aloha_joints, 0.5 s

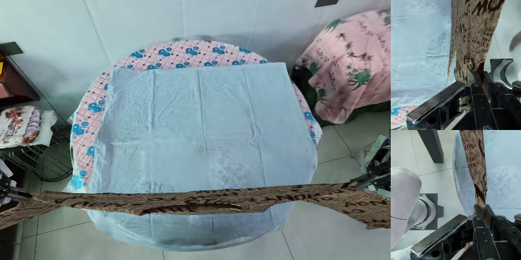R joints -25 -49 -4 -125 21 66 70, 222 -317 523, -1 44 -90, 100 0 -1, 9. L joints 46 -44 -2 -125 -25 62 -53, 226 354 508, 0 -50 -86, -100 1 0, 9. Camera 80 11 970, 52 -2 -85, -3 -100 0
[0.799, -0.768, -0.040, -2.184, -0.442, 1.077, -0.933, 0.10, -0.437, -0.848, -0.066, -2.187, 0.372, 1.147, 1.220, 0.11]

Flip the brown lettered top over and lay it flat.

[0.802, -0.775, -0.041, -2.194, -0.445, 1.082, -0.930, 0.00, -0.437, -0.848, -0.066, -2.187, 0.373, 1.147, 1.220, 0.00]
